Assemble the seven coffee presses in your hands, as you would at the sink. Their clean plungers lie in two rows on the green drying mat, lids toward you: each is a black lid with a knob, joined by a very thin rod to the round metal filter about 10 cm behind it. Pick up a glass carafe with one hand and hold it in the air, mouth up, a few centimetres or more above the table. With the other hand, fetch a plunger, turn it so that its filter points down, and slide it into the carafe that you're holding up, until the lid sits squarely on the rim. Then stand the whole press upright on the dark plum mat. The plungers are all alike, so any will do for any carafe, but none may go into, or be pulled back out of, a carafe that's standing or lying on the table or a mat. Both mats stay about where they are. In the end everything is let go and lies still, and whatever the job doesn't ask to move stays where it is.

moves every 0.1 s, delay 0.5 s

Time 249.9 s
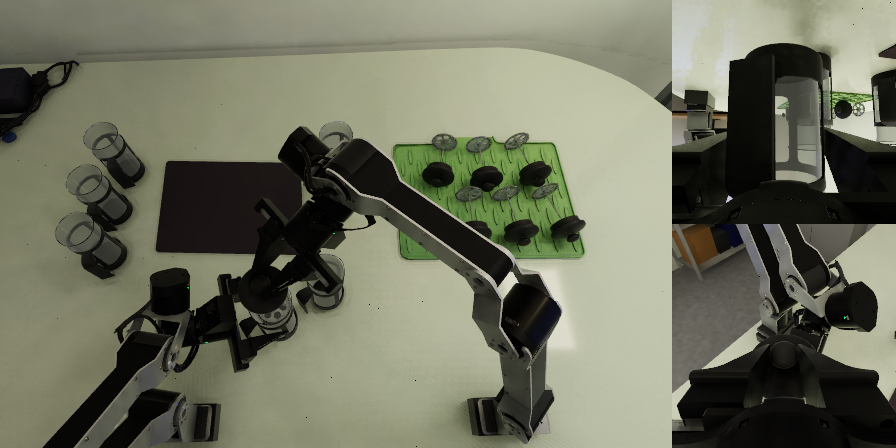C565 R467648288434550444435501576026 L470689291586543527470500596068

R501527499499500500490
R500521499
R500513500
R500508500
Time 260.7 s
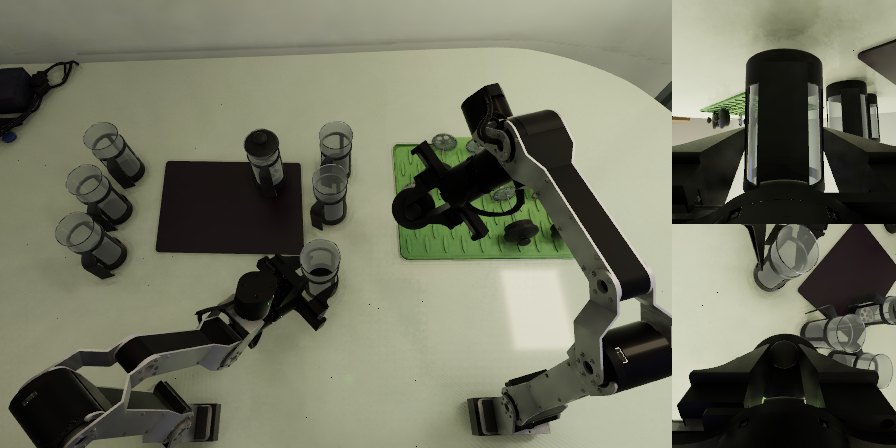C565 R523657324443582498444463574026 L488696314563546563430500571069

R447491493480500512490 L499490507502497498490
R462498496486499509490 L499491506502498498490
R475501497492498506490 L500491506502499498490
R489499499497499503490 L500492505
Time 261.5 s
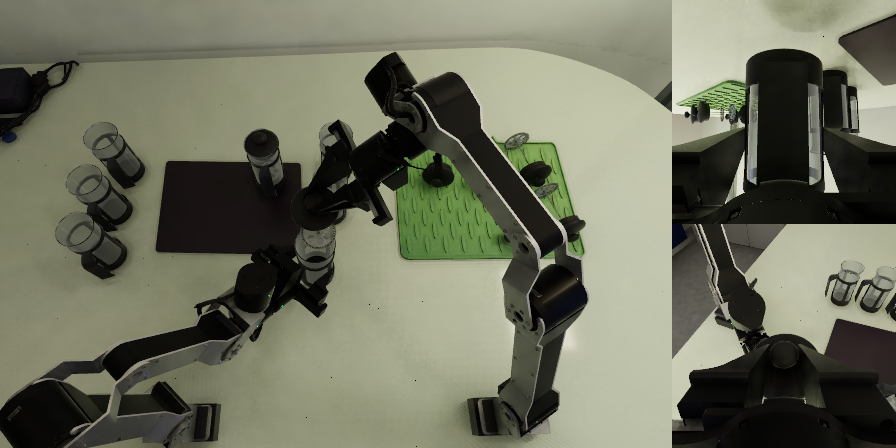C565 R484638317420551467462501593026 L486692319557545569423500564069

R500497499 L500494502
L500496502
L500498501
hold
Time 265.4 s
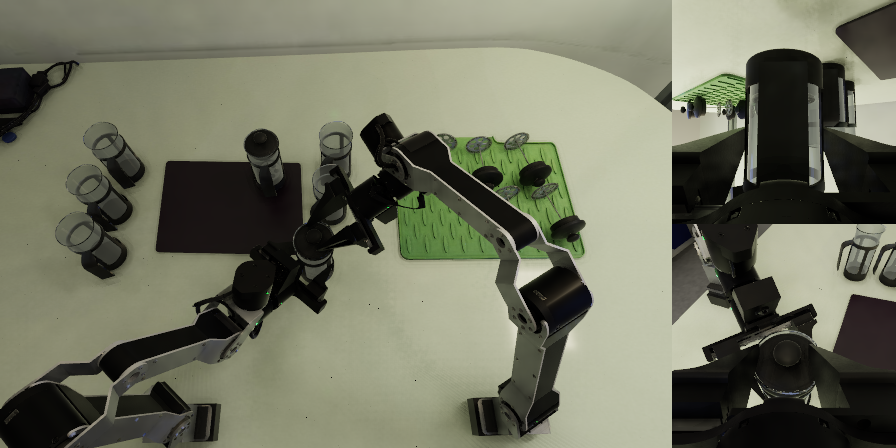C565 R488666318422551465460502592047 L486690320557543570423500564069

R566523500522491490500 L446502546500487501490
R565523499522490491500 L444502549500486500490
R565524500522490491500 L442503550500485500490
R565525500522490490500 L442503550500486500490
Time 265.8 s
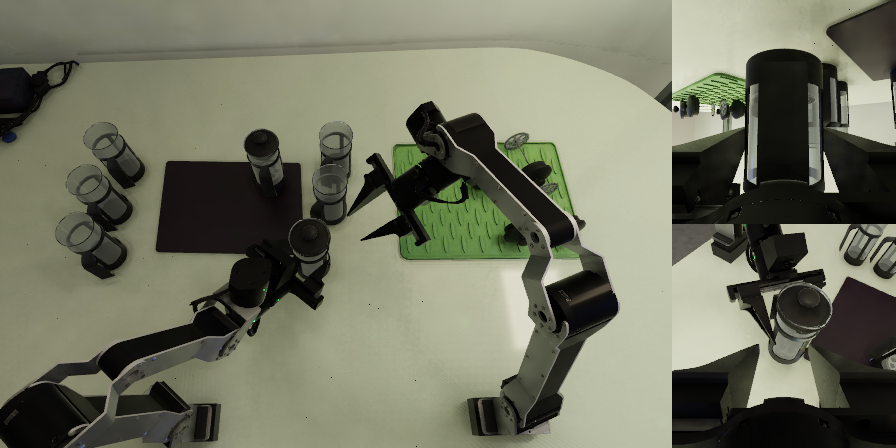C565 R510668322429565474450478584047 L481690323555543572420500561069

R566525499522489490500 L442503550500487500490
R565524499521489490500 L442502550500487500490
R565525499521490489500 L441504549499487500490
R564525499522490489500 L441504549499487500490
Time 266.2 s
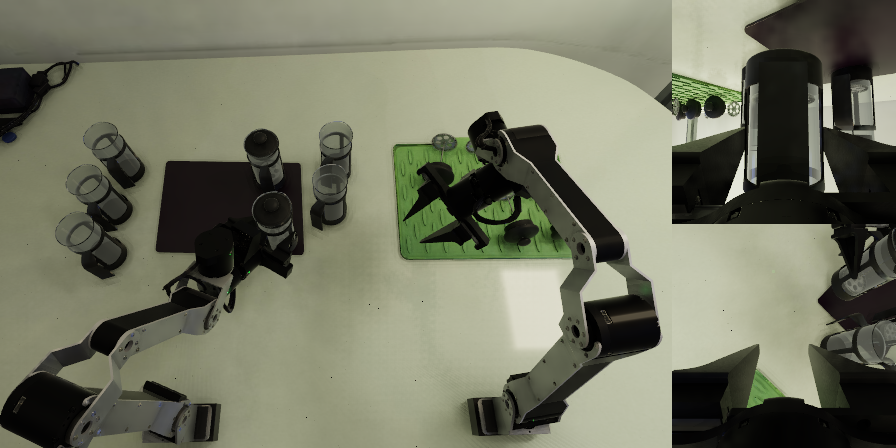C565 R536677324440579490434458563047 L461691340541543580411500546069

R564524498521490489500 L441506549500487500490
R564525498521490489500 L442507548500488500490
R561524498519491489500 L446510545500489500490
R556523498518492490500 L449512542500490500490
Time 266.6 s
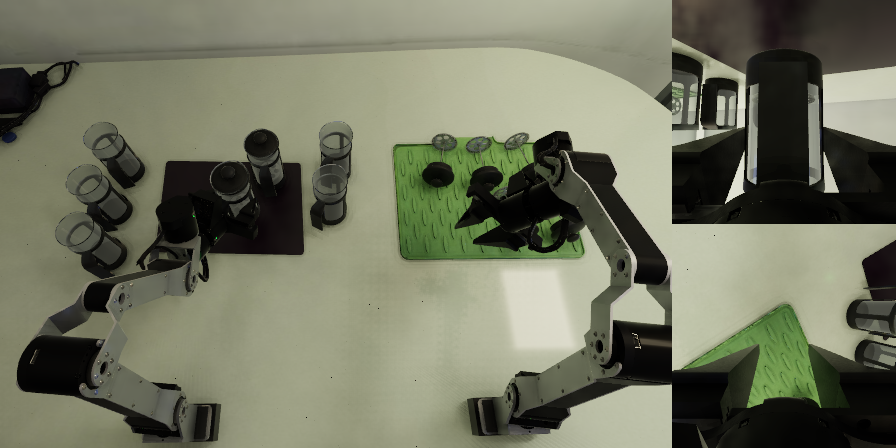C565 R561685327451587509419451533047 L439691357528543586405500531069

R539518498512494494500 L465517529500493500490
R525514497507497497500 L478522517500496500490
R510508498503498499500 L491521507
R503505498 L497517503
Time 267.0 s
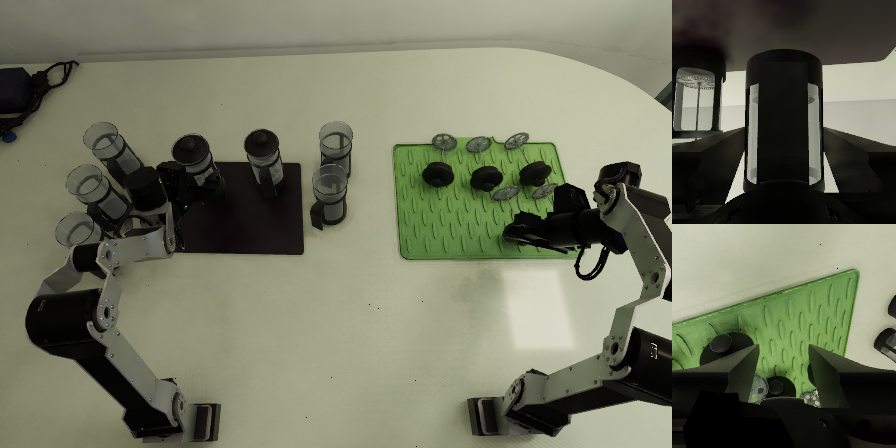C565 R587693328462587531409459503047 L417693374513543589401500514069

R499503498 L498509502
R499503499 L499504502
R499503499 L498501501500499500514
R499503499 L499501500499499500514
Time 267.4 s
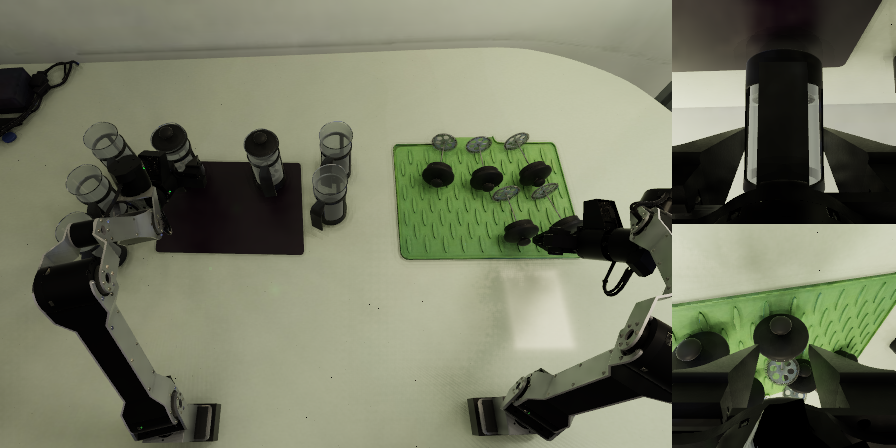C565 R598697329465585541406466492047 L408699381508543590400500508069

R500503499 L499501500499500500513
R500502499 L500503499
L500505499
L500505499
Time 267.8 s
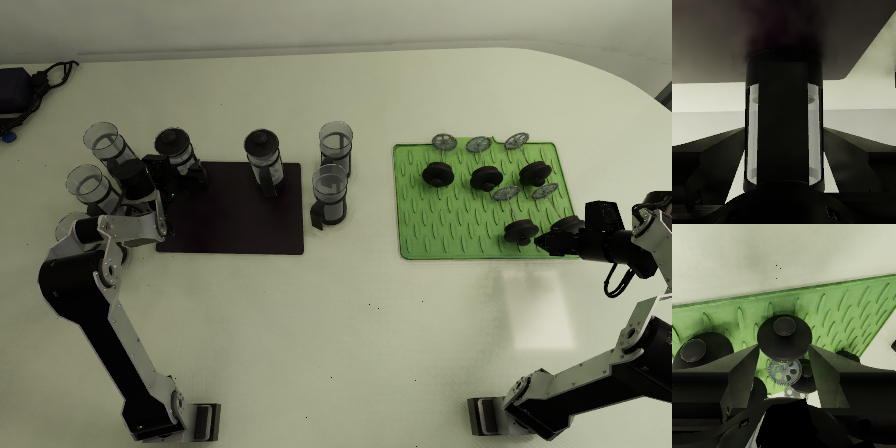C565 R599697329466584541406466492047 L408702381508543590400500508069

L500503499
L500502499
hold
hold
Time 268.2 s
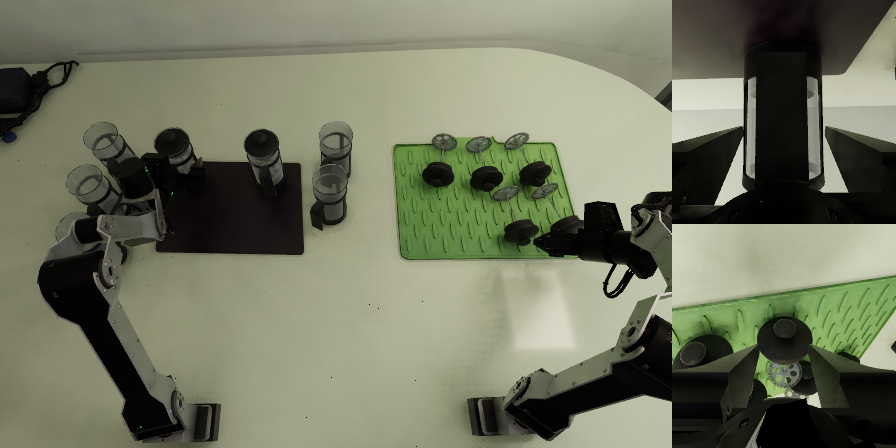C565 R598698328465585540407465492047 L408701382507542591400500508082

L499497494
L498492488
L496481473500499500500
L495473460501498501500
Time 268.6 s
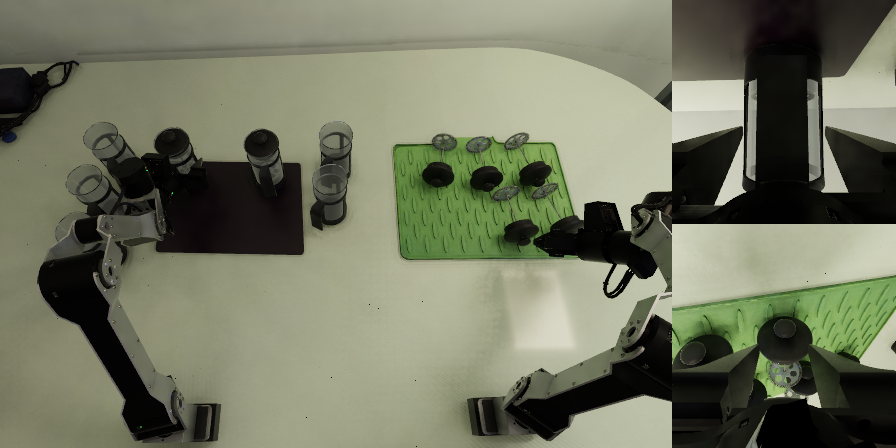C565 R598698328465585540407465492047 L408701382507543590400500508082

L493471443501494503500
L492474431500490504500
L488480424499488504506
L485484423500488503506
L479489424502488502500
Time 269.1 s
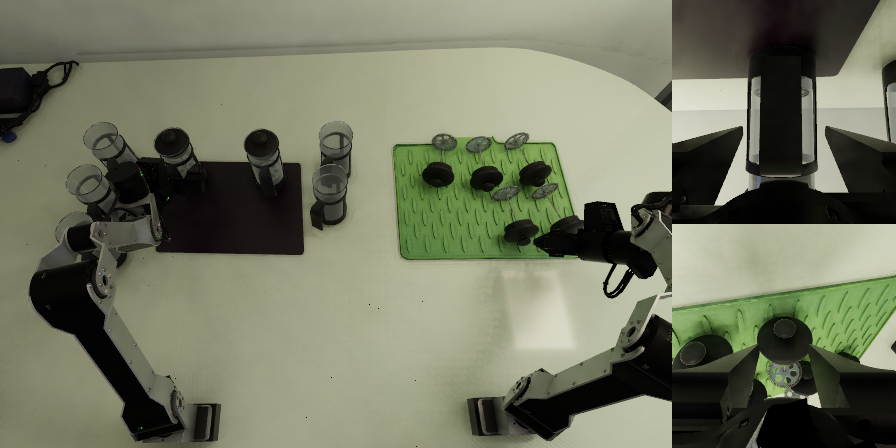C565 R598698328465585540407465492047 L406696373506543590400500506082

L475492425503488502500
L464496431503488501500
L456498437503488501500
L450507453502488499500
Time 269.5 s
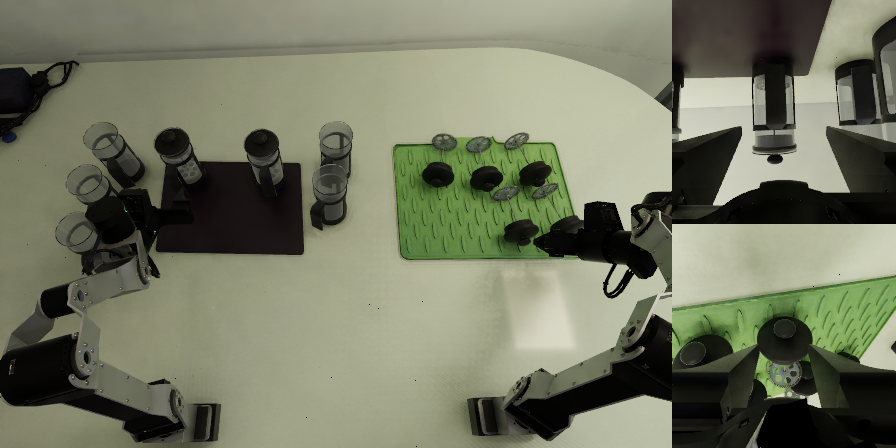C565 R598698328465585540407465492047 L403689351493544590400496495085

L450515467501489497500
L462520482499493495500
L474522491498496494500
L488512498499499497500
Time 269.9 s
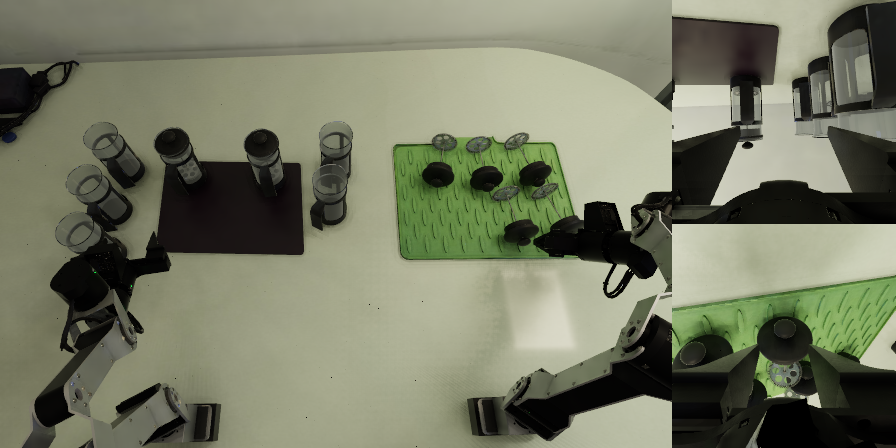C565 R598698328465585540407465492047 L391687321478541588402495479087

L495506499
hold
hold
hold
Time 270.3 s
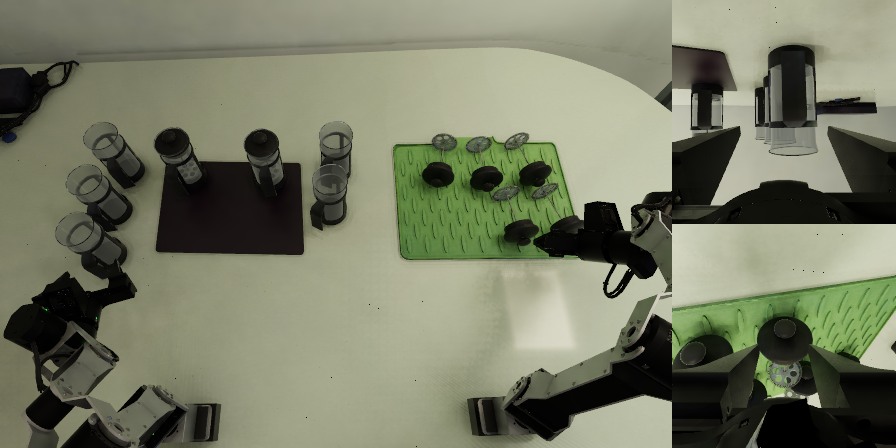C565 R598698328465585540407465492047 L378691312472541587405499470087

hold
R498504502 L498503507
R496508504 L496506514
R492519508 L493514528
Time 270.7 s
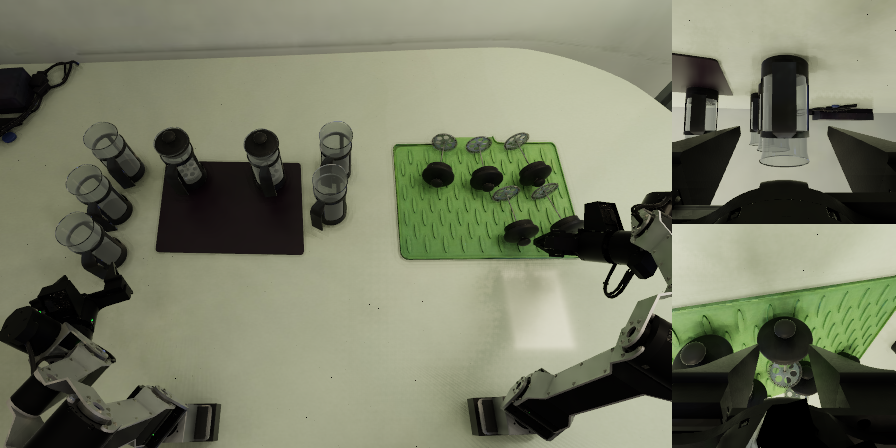C565 R598698328465585540407465492047 L375694312472542586405500469087

R488526512 L491520538
R488526510 L492522538
R489522508 L494521534
R493515506 L496515524
R494510504 L498510517
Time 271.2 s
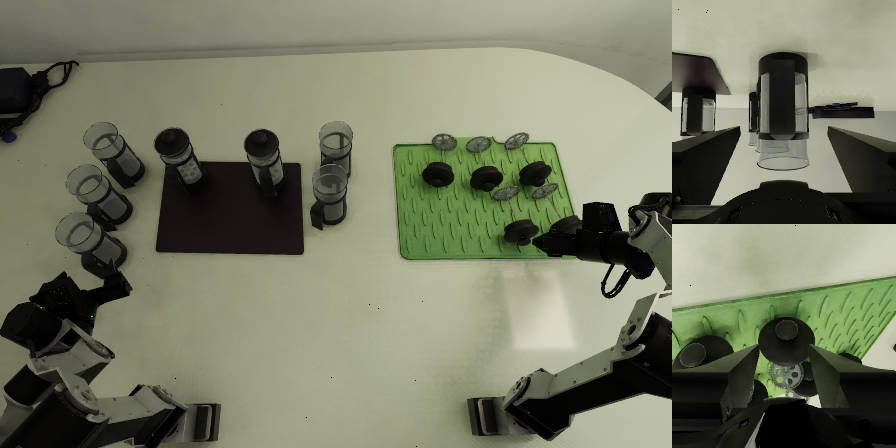C565 R598700330466584541406466492047 L374695315471541586405499469087

R497505502 L499505509
R498503502 L499502505
R499501501499500500460 L500500503500500500460
R498500501499500500460 L500499502500500500460
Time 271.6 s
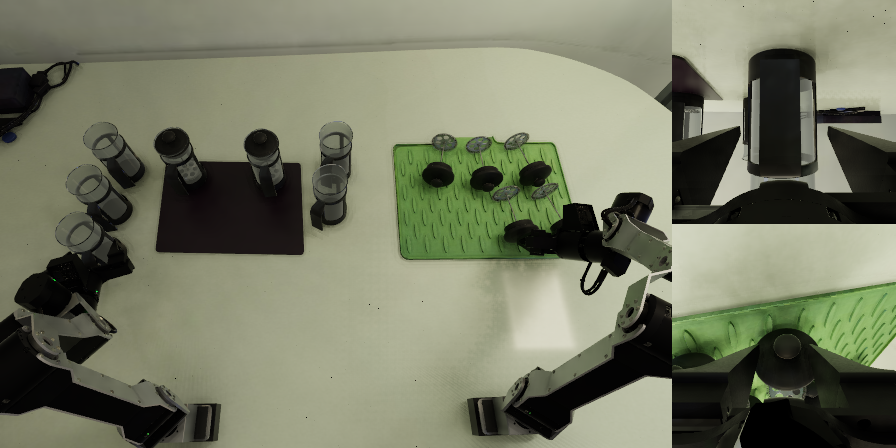C565 R595709333465584541407465492047 L370701328472542586405499469087

R498499502500500500466 L501499502500500500460
R499499502500500500475 L501499502500500500460
R499492501500500500475 L500493501500500500460
R499484501500500500475 L500487501500500500460
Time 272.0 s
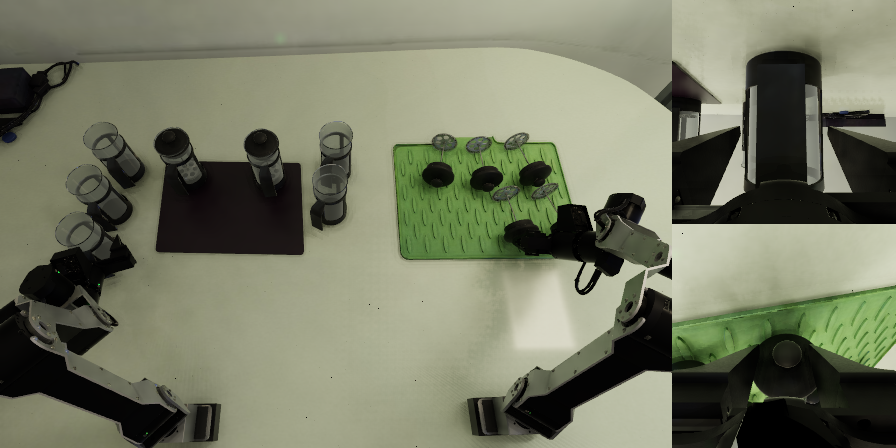C565 R594711334465584541407465492034 L369703331472542586405500470075

R490470498497503502490 L506480498500501500490
R482459495494505504490 L511473498502503501490
R467453493490506507490 L527474494503507502490
R458452491487509509490 L542482490502510502490
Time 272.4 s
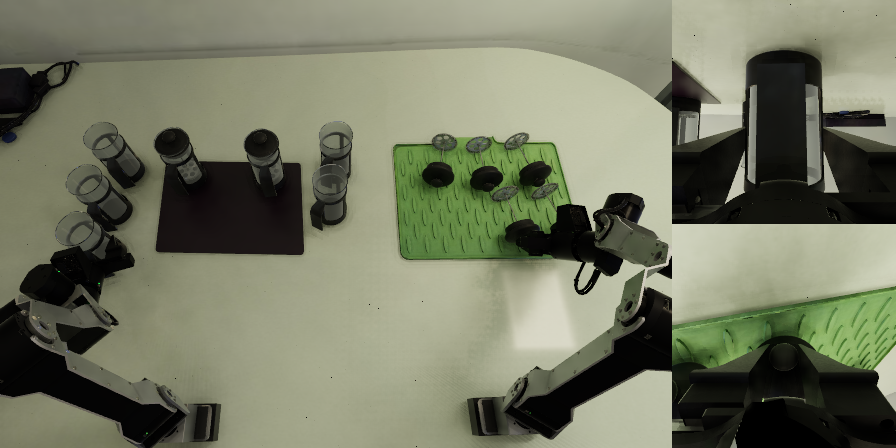C565 R593711334465585539407465492026 L369703331473543586405500470069

R451453494486509510490 L557488490501513501490
R451453496486509509490 L563490492501515501490
R450454499486508509490 L565490495502516501490
R448453499486508510490 L564490497502516501490
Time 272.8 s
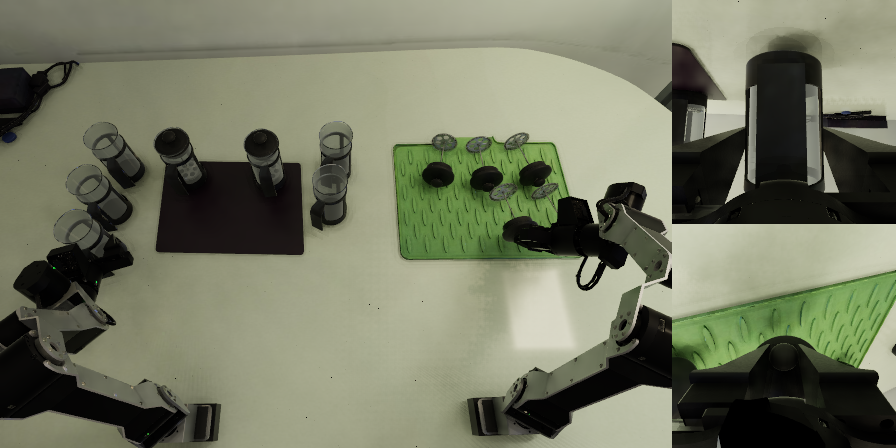C565 R587701331462586534409459501026 L372698330474544586404501471069

R448454499486509510490 L564492497502516501490
R448455498485509510490 L565493497502517501490
R447455498485509510490 L565494496502517500490
R447457498484509510490 L565494495502517500490
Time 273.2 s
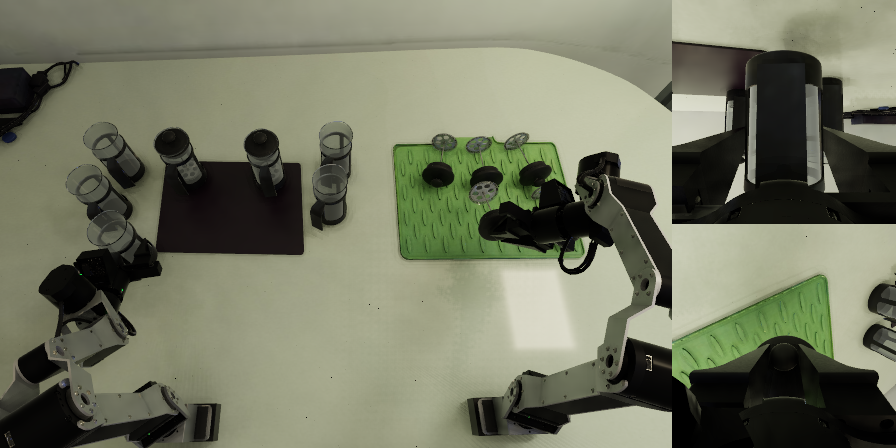C565 R568685326454587519417450526026 L393695327489545589401501488069

R447458498484508509490 L565494494502517500490
R447458499483508509490 L566494493501518500490
R445458499483508509490 L566494492501518500490
R445459499483508509490 L566493493502517500490
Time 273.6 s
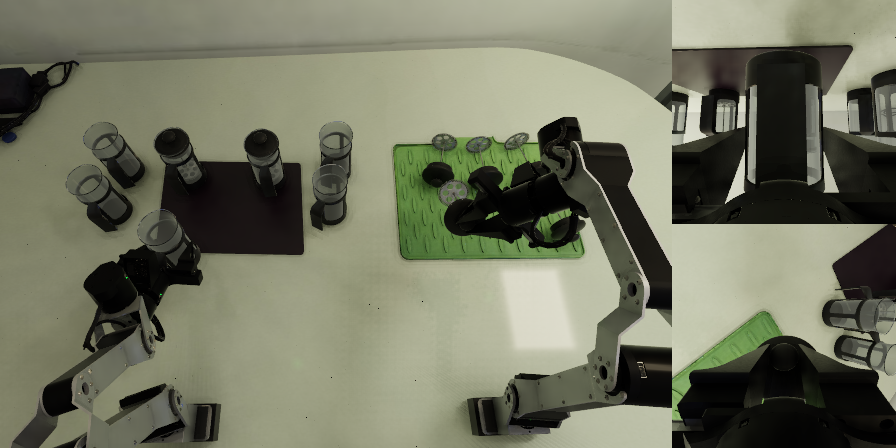C565 R548668324444583506430449550026 L417693327508544589400501509069

R444462498482507509490 L566492494502517500490
R443465497481506509490 L567493493501517499490
R441475497479505508490 L565493492501516499490
R440483497478504508490 L564493492502515499490
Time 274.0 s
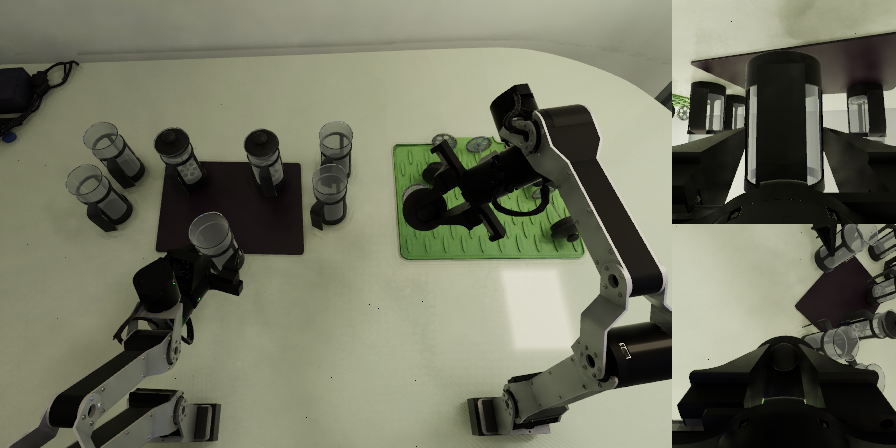C565 R524651321433574491447460575026 L444693324529545584405501532069

R449493498481502506490 L554494493502512499490
R459499499485501505490 L544495495501510499490
R475500500491501503490 L528496497501506499490
R485500500496500502490 L518495500501504499490
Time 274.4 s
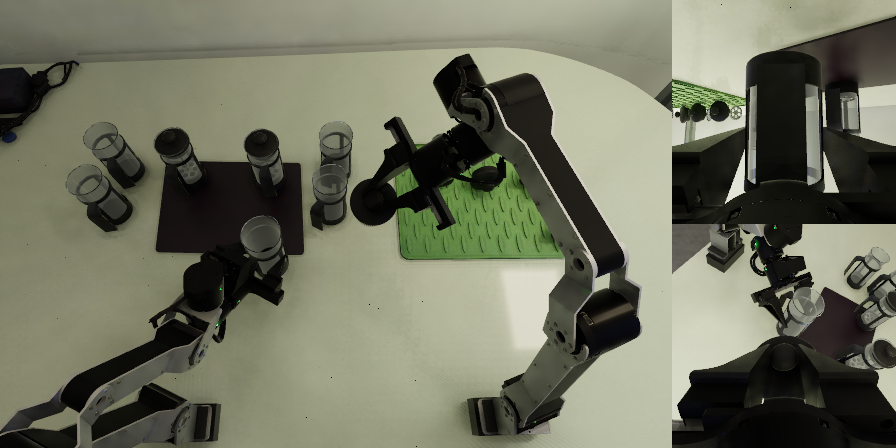C565 R504640319425563480458477588026 L465691322544544578413500549069

R494498500 L508496501
R498497500 L504496501
R500497500 L502496501
R500497500 L502497501
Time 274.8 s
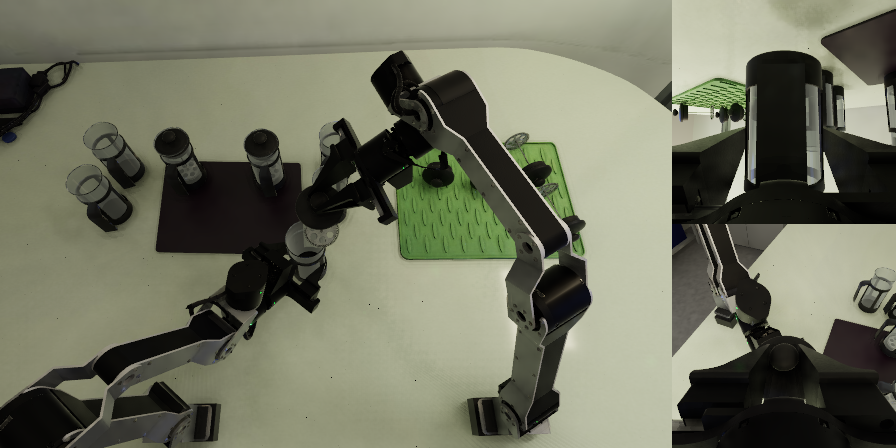C565 R485638317420551467462500593026 L484691320556544570422500562069

R500497500 L502496501
R500497500 L502496501
L501496501
L501497501
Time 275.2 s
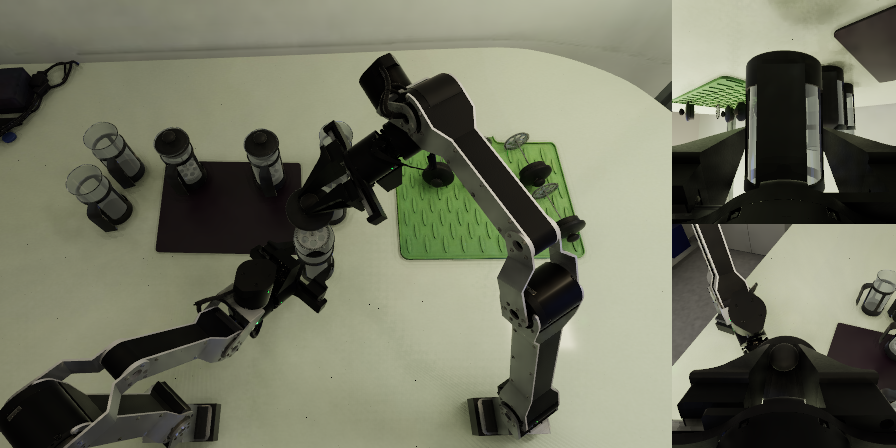C565 R483638317420550467462501593026 L486691320557544570422500563069

L500497501
L500498501
hold
hold
hold
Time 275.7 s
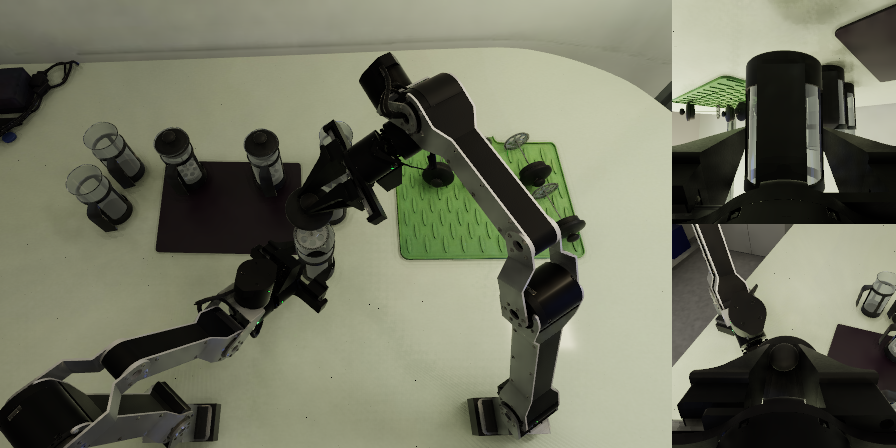C565 R483638317420550467462501593026 L486690320557544570423500563069

R504502500
R508504499
R507508499
R504512499
R501515499
R501516499
R501516499
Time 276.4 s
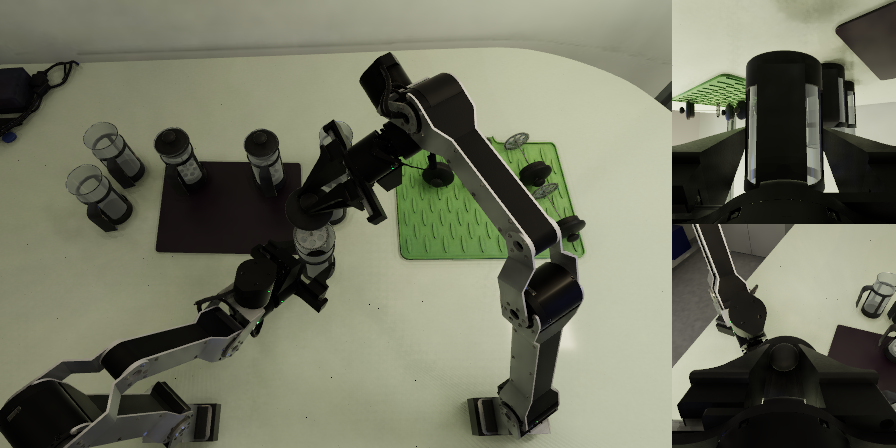C565 R484638317420550467462501593026 L486690320557543570423500563069

R501516499
R501510499
R501504499
hold
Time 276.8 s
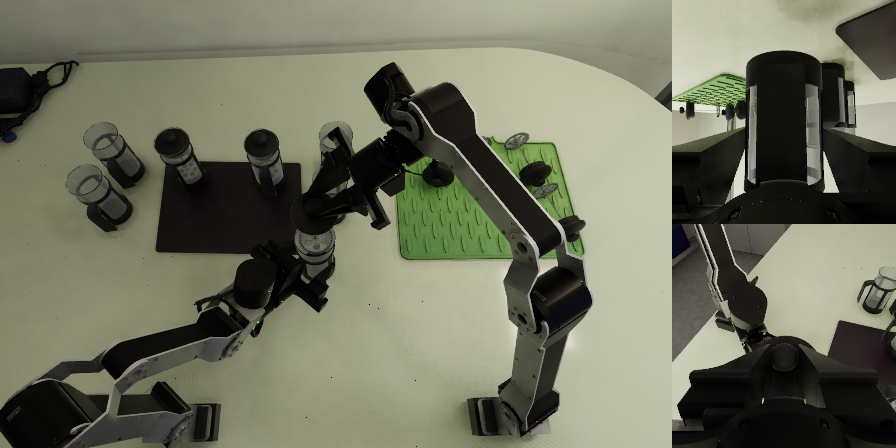C565 R485643317420550467463501593026 L486690320557543570423500563069

hold
hold
R499510500500500499490
R498521501499500498490
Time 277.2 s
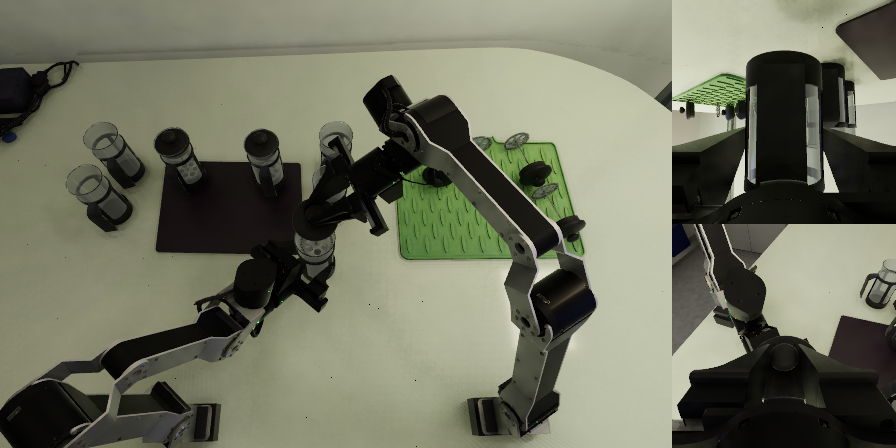C565 R485647317420550467463502593026 L486690320557543570423500563069

R498536501497500497490
R498544501496500497490
R498545499496500497490
R499539499497500498490
R500528498
R500521498
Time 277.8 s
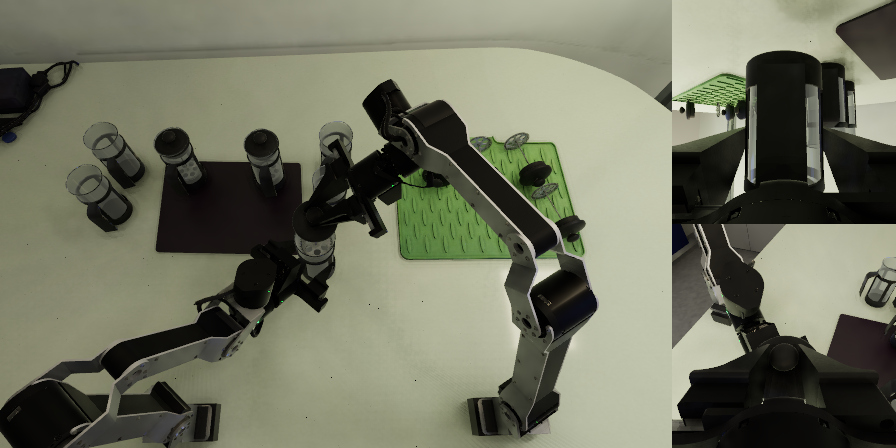C565 R484651317420550467463501593026 L486690320557543570423500563069

R500513498
R500508498
R499505499499500499523
R499503499499500499523
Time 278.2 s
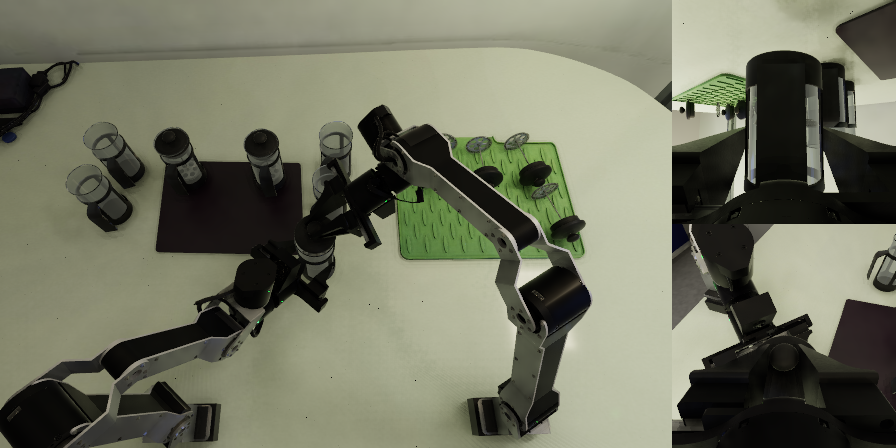C565 R484665318421550466463504593026 L486690320557543570423500563069

R505497501499500499519
R510492503
R523488508503499499500
R535488512507498498500
